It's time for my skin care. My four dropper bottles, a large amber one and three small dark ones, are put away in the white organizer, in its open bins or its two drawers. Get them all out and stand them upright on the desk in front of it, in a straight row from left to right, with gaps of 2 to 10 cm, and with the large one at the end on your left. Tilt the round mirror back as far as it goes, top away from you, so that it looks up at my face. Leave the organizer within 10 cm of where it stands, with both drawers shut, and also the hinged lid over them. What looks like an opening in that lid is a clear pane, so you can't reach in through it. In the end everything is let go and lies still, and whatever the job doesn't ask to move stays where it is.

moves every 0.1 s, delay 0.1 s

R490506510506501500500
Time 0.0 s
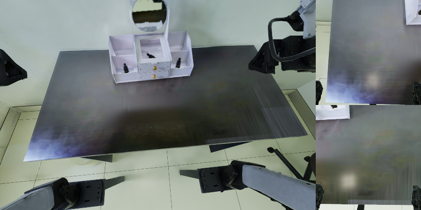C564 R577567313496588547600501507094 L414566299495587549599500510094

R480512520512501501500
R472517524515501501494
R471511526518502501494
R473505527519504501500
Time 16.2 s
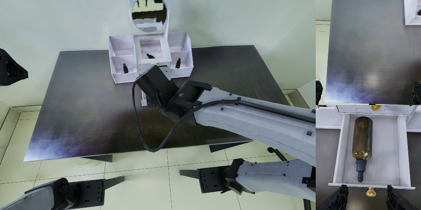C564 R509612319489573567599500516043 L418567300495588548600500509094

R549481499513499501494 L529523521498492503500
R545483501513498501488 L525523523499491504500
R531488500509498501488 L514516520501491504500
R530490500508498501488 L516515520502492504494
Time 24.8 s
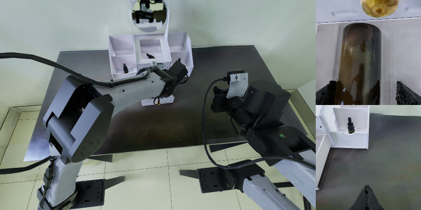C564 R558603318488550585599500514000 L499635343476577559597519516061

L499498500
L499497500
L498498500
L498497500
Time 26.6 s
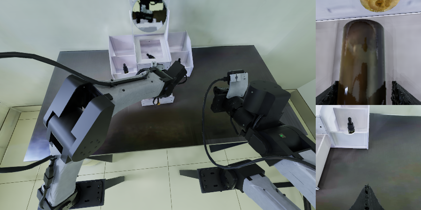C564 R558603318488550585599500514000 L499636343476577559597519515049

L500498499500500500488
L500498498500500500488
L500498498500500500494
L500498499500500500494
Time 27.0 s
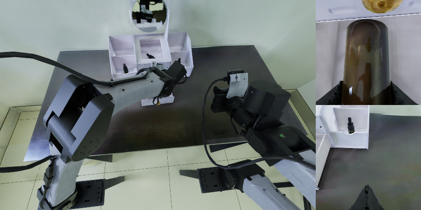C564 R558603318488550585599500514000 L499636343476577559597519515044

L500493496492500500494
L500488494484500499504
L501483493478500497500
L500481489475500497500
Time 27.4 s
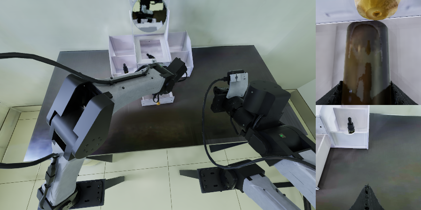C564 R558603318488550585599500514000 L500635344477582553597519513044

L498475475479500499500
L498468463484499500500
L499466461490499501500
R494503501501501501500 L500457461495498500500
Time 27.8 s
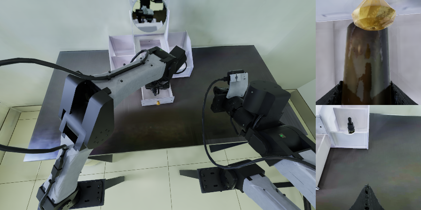C564 R558603318488550585599500514000 L499632341479591537598519510044

R489506501502503501500 L504446458
R484508502503504502500 L505438457501498498500
R479512504504506503500 L502437460501495495500
R476514506504508503500 L497442463498492493500
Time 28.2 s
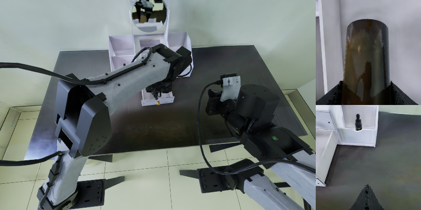C564 R553605316485550585598500518000 L501625332479592533598519508044

R481512506504508503500 L493455470496491494500
R482511506504509504500 L491463474493489492500
R480511506505509504500 L491464477492488490500
R478510505505507505500 L492463480493488489500
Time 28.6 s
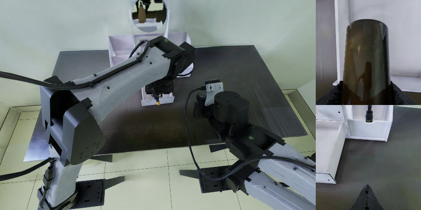C564 R544613316485551585598499518000 L501619325482595526598515513044

R475514504504506504500 L488463481493487488500
R476515504504507504500 L485463482492486487500
R474513504504506504500 L484463482492487487500
R474516504503506504500 L483465480491486487500
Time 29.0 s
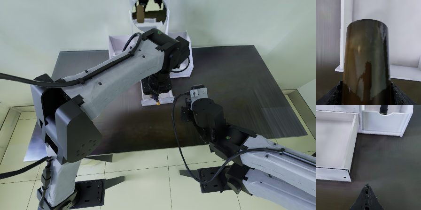C564 R534620315485552584598498519000 L499617322488598515597508522044

R473515505504506504500 L482469478490486487500
R475513506504506504500 L483474476490488488500
R473511512504505504500 L480477473488487487500
R470508519506506506500 L478478472486485486500
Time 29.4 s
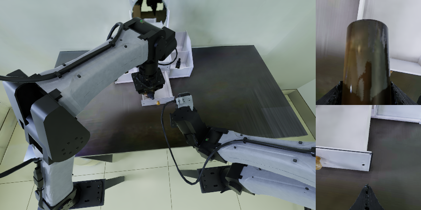C564 R526631313486555582598495520000 L494615320498600506595500533044

R476500519506506506500 L477479472485484484500
R484494514506505506500 L477480473485483483500
R493487511506505506500 L480484472485483482500
R495489509505505505500 L484486473486483481500
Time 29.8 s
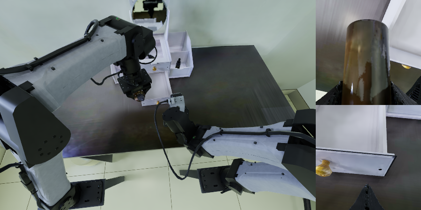C564 R521634315486554583598497519000 L485616315508599490588497547044

R496491508504504504500 L488489475487483480500
R496492508503504503500 L490490477487483480500
R497493507503504503500 L492491478488483480500
R497493507503504502500 L494492479487483480500
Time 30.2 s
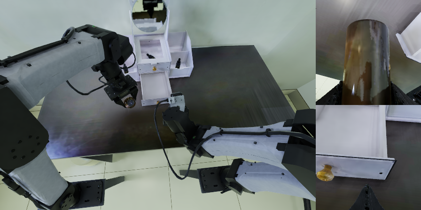C564 R520633316486553584598498518000 L477620308524594477578495562044

R497493507503504502500 L497491479487483480500
R497493507503504502500 L499490480487483480500
R497494507503504502500 L502488481487483480500
R497494507503504502500 L503487482487483479500
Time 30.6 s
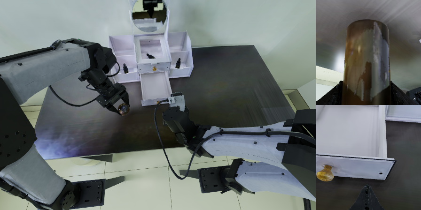C564 R520633316486552584598498518000 L471626303541586469567495574044

R497495505502503502500 L505485484487483479500
R498498504501503501500 L506485485486482480500
R498498503 L509487488486484481500
R498499503 L511488491487486483500
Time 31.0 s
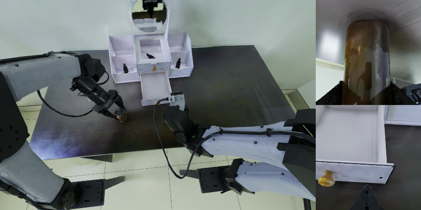C564 R520632317486551585599499517000 L469629298558574466554496584044

R499500503 L511488493489489486500
R499500503 L511491494491492489500
R499500503 L510494494492494492500
R499500503 L509496494493495494500
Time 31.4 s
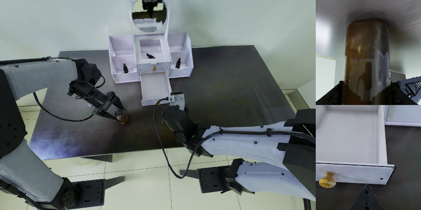C564 R520632317486551585599499516000 L470630298567567468547495588044

R499500503 L508496494493495495500
R499500503 L507499494493496495500
L506499494493496496500
L505498494493497497500
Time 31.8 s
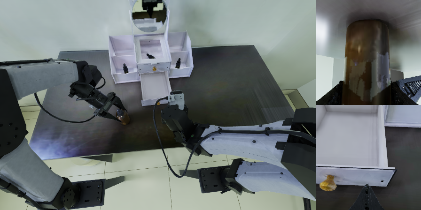C564 R519631317487550585599500515000 L471630298569565469545494589044

L504498493494497498500
L503498493494498498500
L503499493494498499500
L503499494494498499500
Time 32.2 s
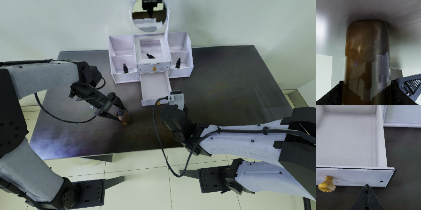C564 R519631318488550586599500514000 L471630298570564469545494589044

L503498494494498499500
L503498494494498499500
L503499494494498499500
L503498494494498499500
L503499494494498499500
L503499494494498499500
L503499494494498499500
L503499494494498499500
L503498494494498499500
L502499494494498499500
L502499494495499500500
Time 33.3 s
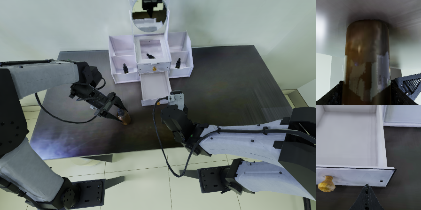C564 R519632318488550586599499514000 L472630298571563469544495590044

L501498494496499500500
L501498494496499500500
L501499494496500500500
R497503512500499500500 L501498494496500500521
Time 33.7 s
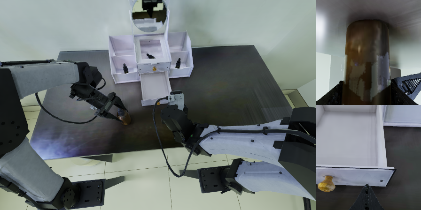C564 R519632318488550586599499514000 L472630298572563469543495590044

R493507524500498500500 L500499494496500500521
R491506537 L500498494496500500514
R490499545501497502500 L501496495
R488493544502496503500 L501496495
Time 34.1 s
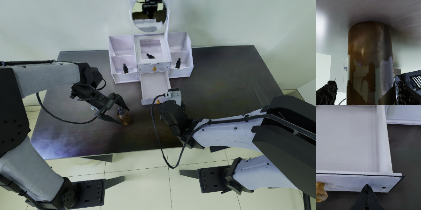C564 R519636324490553584599497513000 L472631298572562468543496590064

R488490545503496503500 L496482495497500500500
R488490546504497503500 L492469495496500501500
R488490547504497503500 L488458495495501501500
R488490546504497503500 L483448499502502502500
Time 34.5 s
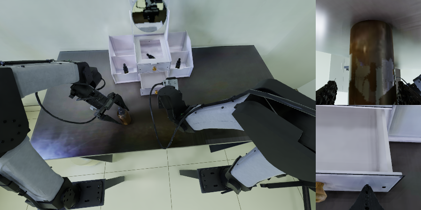C564 R517636337491553584599497513000 L471629298572562468543498590064

R489490544503497503500 L480443500507504503500
R491491534502497502500 L482449497508504503500
R493493531502497502500 L481448499513505504500
R495495530501497501500 L479450500516506505500
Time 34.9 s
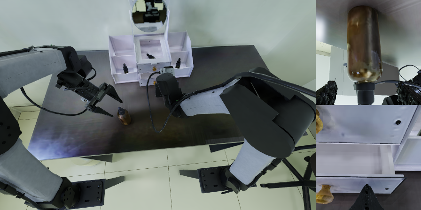C564 R514634350490551585599499512000 L466619302570566472543492590064

R495497530501497501500 L476451501520506507500
R496497529501497501500 L475452502523507509500
R498498519501497500500 L474457499523507511500
R498498511501497500500 L474462498523508512500
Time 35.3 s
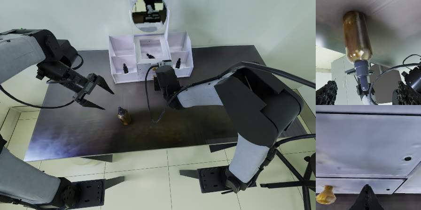C564 R512634358489551585599499513000 L459610306565574484547478585064

R499498506 L472469496523507513500
R499498506 L471473495523507515500
R499498506 L468479493524508516500
R499498506 L467486492524508517500
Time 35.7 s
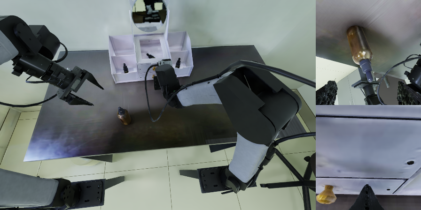C564 R512634358489551585599499513000 L451603307555583497554467578064

R499497506 L463494488523508519500
R499498506 L461497488524508520500
R500497506 L458498485524508522500
R500497506 L456497484524508523500
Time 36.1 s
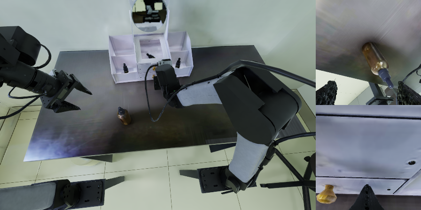C564 R512634358489552585599498514000 L441604302542590509563464569064

R500497506 L468494491518507518500
R500497506 L467493491517507518500
R500497506 L465494489516507519500
R500497506 L469495487514506517500
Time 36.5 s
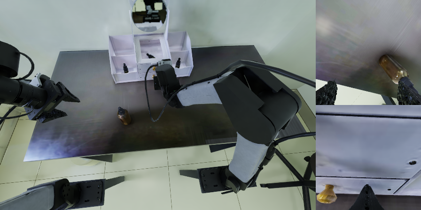C564 R512634358489552585599498514000 L430606296528594520571466561064

R500497506 L466492484514506519500
R500496506 L465491483515506521500
R500496504 L468492484513505519500
R500496503 L466490482512504521500
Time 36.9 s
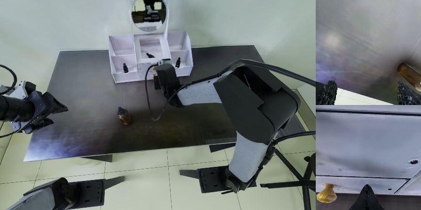C564 R512634359487552584599499515000 L422607289516595527576470558064

R500496503 L466489484512504522500
R500496503 L468490485510504520500
R500496503 L472489487509504520500
R500496503 L475488490508504520500
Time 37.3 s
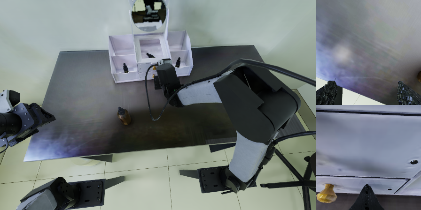C564 R512634359487552584599499516000 L413606283503594533580478556064

R500496503 L477489491508503519500
R500496503 L479488492508503518500
R500496502 L483488497507502514500
R500496502 L485489498506502514500
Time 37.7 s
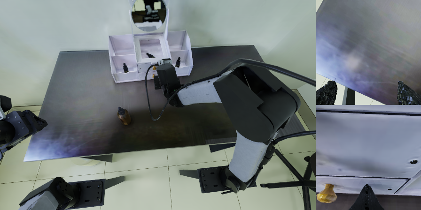C564 R512634359487552585599499516000 L408606279492593536583485554064

R500496501 L485489499506502514500
R500496501 L485489498506501516500
R500496501 L484488498506501516500
R500496501 L484488498506501516500
